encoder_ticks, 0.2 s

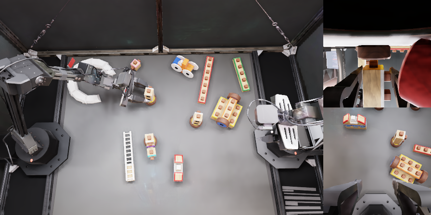R joints 4 -50 40 -3 76 4, 3 -293 235, 0 43 -90, 100 0 0, 51. L joints 48 28 35 72 -62 -25, 198 46 47, -23 -93 -28, 97 -24 1, 42. Camera -146 0 925, 31 0 -95, -3 -100 -1
2089,1479,2502,2011,2913,2092,51,2598,2372,2441,2872,1340,1759,42

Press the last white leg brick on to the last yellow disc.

2089,1479,2502,2011,2913,2092,51,2597,2386,2436,2862,1334,1779,0
